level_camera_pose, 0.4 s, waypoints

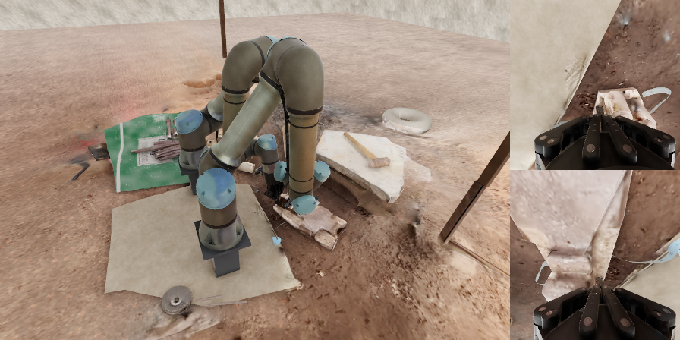R 143 864 864, -31 90 29, -67 1 -74, 0. L 104 858 889, 19 97 -16, 67 0 75, 0. Camera 732, 0 60 80, 100 0 0
R536716466469590529433501426000 L526715472519597484567500575000

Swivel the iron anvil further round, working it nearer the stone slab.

R537714468469590530433501426000 L527713474519597484567499574000
